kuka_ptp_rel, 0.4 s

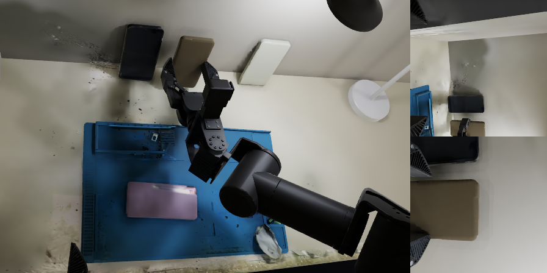R joints -41 -20 76 -66 -56 -17 -46, 640 -86 100, 97 0 -24, 0 -100 0, 74. L joints 71 9 6 -148 8 -3 -4, 272 224 238, 96 -14 -23, -14 -99 0, 108. Camera 160 199 846, 36 -35 -87, -13 -94 32

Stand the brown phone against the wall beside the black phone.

R: PTP_REL {A1 -0.25, A2 3.15, A3 -0.60, A4 6.75, A5 -0.23, A6 -1.73, A7 3.37}
R: GRIP(33.5)
